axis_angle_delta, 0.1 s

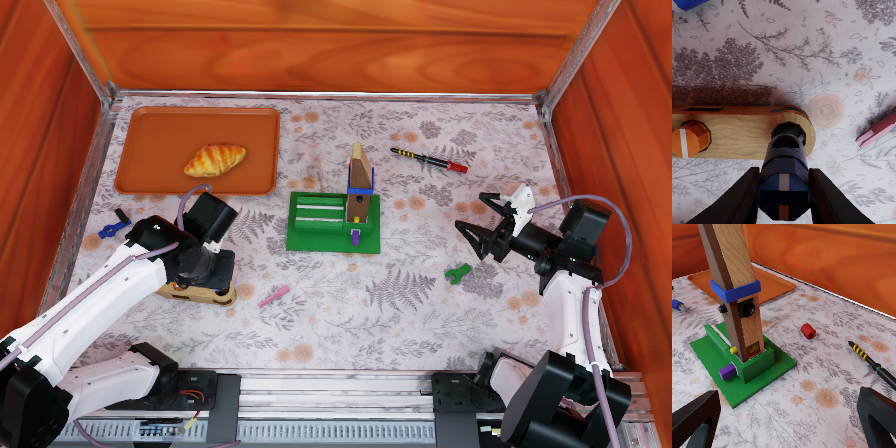R 288 -266 212, 65 72 -25, 74 -67 0, 77. L 194 214 125, 24 -2 -97, -12 -99 -1, 25. Camera -146 5 957, 48 -2 -88, 0 -100 3

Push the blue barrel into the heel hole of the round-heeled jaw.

right position: 0.0 0.0 0.0; rotation: 0.42 0.79 0.45 0.1; gripper: 7.8
left position: 0.0 0.0 -0.2; rotation: 0.16 -0.87 0.47 0.1; gripper: 0.0
